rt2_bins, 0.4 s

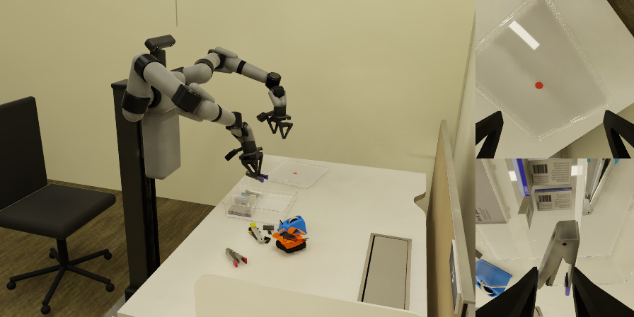R 373 58 137, 29 -1 -96, 4 100 0, 31. L 362 413 196, 0 0 -100, -71 70 0, 89. Camera 943 -1638 850, -34 88 -34, 93 36 0

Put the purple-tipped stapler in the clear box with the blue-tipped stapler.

0 113 168 127 129 130 135 198 128 128 128 128 128 128 2
